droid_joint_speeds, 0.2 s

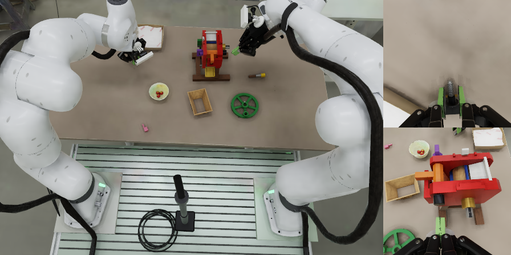R joints 7 -4 4 -125 47 116 -101, 492 -170 180, -7 64 -77, 100 3 -7, 0. L joints -29 11 13 -123 -3 135 123, 545 251 29, 1 0 -100, -70 72 0, 25. Camera -204 -17 1076, 38 0 -92, 4 -100 1

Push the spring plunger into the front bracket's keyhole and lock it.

[0.00, 0.00, 0.00, 0.00, 0.00, 0.00, 0.00, 1.00, 0.00, 0.05, -0.01, -0.02, -0.02, 0.07, 0.01, 0.73]
